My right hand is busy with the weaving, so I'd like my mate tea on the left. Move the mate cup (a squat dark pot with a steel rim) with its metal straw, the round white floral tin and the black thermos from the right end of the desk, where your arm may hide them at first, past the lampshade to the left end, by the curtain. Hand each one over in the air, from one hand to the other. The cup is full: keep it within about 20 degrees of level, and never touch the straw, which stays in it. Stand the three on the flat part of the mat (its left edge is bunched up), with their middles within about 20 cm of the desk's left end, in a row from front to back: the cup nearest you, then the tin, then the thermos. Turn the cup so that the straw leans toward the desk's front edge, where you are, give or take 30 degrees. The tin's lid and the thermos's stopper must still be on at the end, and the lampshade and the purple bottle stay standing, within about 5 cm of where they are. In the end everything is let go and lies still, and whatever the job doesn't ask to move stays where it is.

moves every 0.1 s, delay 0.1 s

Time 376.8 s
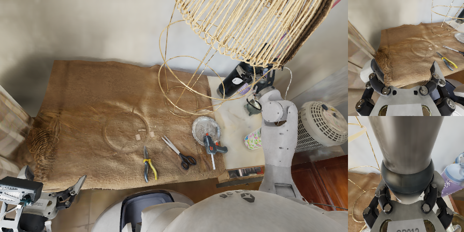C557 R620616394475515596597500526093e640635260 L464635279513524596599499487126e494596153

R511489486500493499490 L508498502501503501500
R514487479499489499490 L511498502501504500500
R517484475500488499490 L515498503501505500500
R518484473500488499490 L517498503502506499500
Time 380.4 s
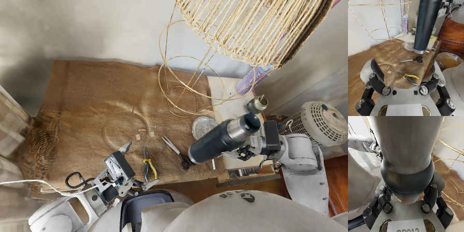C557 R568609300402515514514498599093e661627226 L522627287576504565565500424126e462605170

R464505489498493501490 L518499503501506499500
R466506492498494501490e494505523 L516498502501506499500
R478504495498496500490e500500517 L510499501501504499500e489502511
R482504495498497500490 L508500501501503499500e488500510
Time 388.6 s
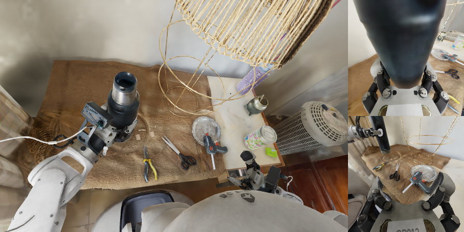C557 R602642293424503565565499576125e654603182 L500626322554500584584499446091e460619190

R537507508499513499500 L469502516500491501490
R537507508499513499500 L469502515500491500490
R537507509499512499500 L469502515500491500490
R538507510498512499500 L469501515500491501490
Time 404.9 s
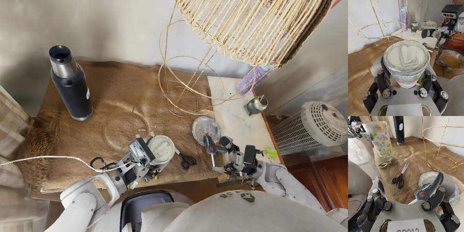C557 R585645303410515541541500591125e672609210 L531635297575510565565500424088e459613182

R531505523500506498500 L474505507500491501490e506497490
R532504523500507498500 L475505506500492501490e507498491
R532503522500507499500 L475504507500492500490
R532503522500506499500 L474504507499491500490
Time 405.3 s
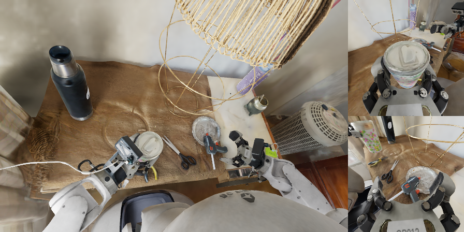C557 R597647312414516549549499587125e675606212 L522636300568510573573500432088e461612179

R532503522499506499500e508491509 L474504506499491500490
R532501523500507499500e509490510 L475504505500492501490
R532503521500506499500 L475504506500492501490
R532504521499506499500 L475504506500492500490
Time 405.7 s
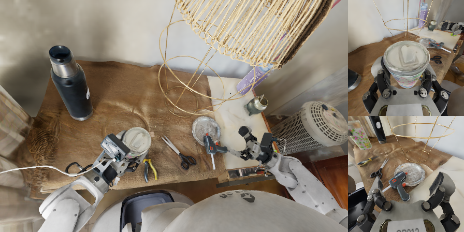C557 R610647320419516556557500582125e677604215 L512637303558510581581500441088e462611176

R532502522500507499500 L475504505500492500490
R532501522500507499500 L474505505499492500490
R532501522500506499500e506494511 L474504506499492500490
R532501523500506499500e507492514 L474504506500492501490
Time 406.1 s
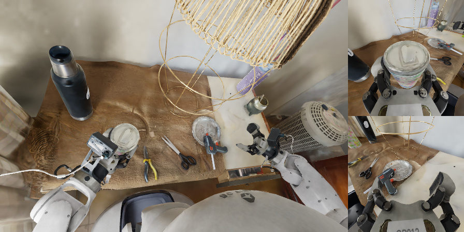C557 R623648328424517563564500577125e678604217 L502638306549510587587499451088e464611175

R532502523500506499500 L475504505500492501490
R532502522500507499500 L475504505500492500490
R531502522500507499500 L475503506500492500490
R531502522500506499500 L474503506500492500490
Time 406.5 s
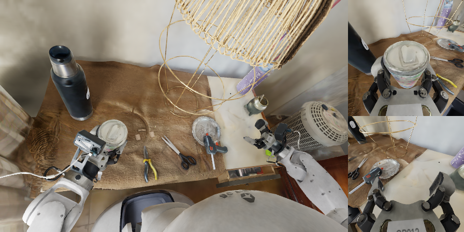C557 R636649336431518570571500571125e680602222 L492639308539510591592500461088e465611174

R531502523500506499500 L474502506500492500490
R531501523500506499500e505493517 L474502506499492501490
R531501522500506500500e505492518 L475501506499493501490
R532503522499506499500 L475500506500493500490
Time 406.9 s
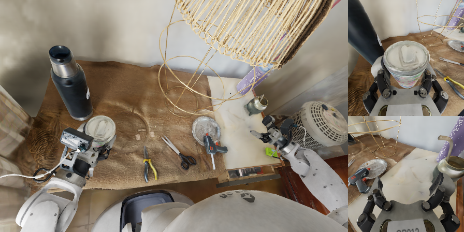C557 R647649344436519575576500565125e681601226 L484640311530511595595500470088e467612174

R532503522499507499500 L474501507500492500490e507506503
R531502522500506499500 L474501507500492500490
R531502522500506499500 L474501506500493501490
R529501521500506499500 L476503505500494501490
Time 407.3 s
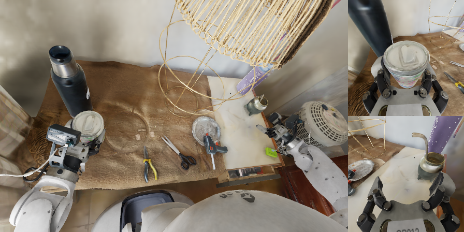C557 R661651352444520580582500557125e682601234 L473640314519510598598499481088e469614176

R519500514500504500500 L484503504500495500490
R516500512499503500500e501497512 L488504503500496500490
R516501512499503499500e500496512 L489505503
R515500511500503499500 L489506503500498500490
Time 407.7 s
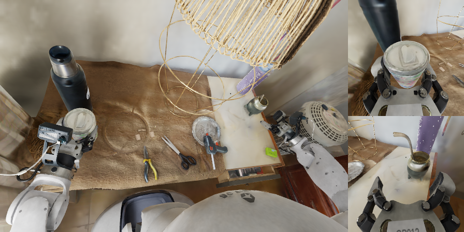C557 R669651358449521583585500552125e681601238 L467642315513510599599500487088e469616177

R512500508 L491504502500498500490
R508500506 L495502501
R507501505500502500500 L496503501
R506500505e501497504 L497504501500499501490
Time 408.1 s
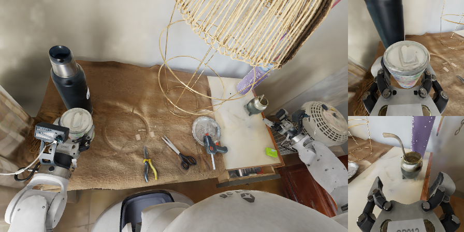C557 R673651361451521584586499551125e681601242 L464643316511511599599499489088e469617178

R506501504e501496505 L498505501
R507500504500501499500 L499505501
R507500504 L498505501
R507500505500502500500 L499505501500499500490
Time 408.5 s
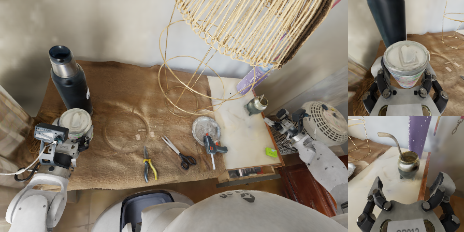C557 R676652362452521585587500549125e681601243 L463645316509511599600500490088e470617178

R504500503 L500503501
hold
hold
hold
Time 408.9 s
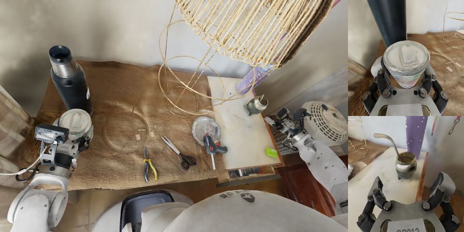C557 R677651363453521586588500548125e680602244 L463646317509511599600500491088e470617179

hold
R498503503 L500501500
R496505506 L500503500
R489508515500498500500 L500506500
R484510523 L500508500
R481505530501498501500 L500510500
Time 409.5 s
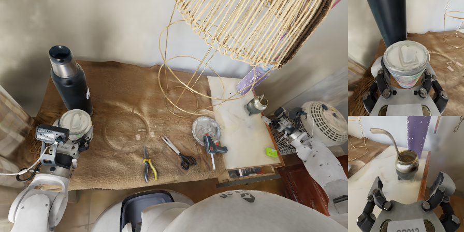C557 R674655367452522585587499549125e678606248 L463647317509510599600500491088e470618179

R481501532 L501511500
R484497530501498501485 L501510500
R485497525501498501485 L501509500
R493497515501500500460 L500505500500500499518
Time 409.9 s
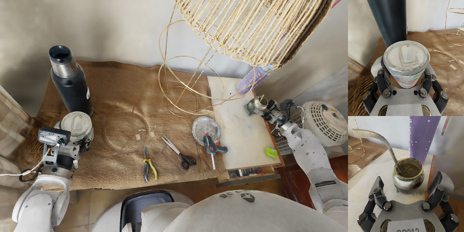C557 R667657378449522583585500552117e671612258 L463651317508511599600500491088e470619180

R498498506501500500460e500496505 L501502500500501499518
R501499501500500500460e503495502 L501500500500501500516
R501500500500500500460
R501499500500500499460 L499502499
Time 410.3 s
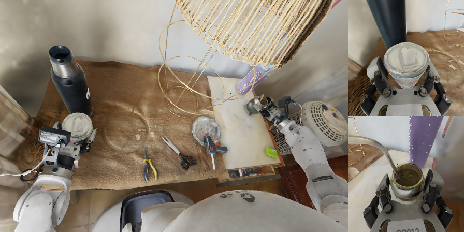C557 R666656380449521583585500552090e670611261 L463651317509510599600500491105e470619181

R501499500500500499460 L499502499
L500502499
R501491500 L500501499499500500522
R501484500 L500501499499500500522
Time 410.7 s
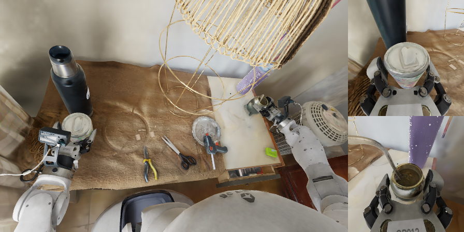C557 R666656380449522583585499552090e670611261 L463652317509510599600500491109e470619181

R500484500 L500500500500500500514
R499486501
R499487500
R499485501
